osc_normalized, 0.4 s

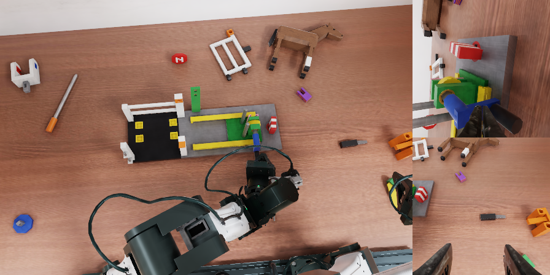R 165 -354 260, 82 1 -57, 1 -100 -1, 39. L 280 -118 59, 82 -28 -49, -53 -9 -84, 0. Camera 49 61 910, 33 -4 -94, -8 -100 1

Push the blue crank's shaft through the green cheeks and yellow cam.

[0.000, 0.000, 0.000, 0.000, 0.000, 0.000, 0.17, 0.030, 0.000, 0.013, 0.001, -0.010, 0.003, 1.00]
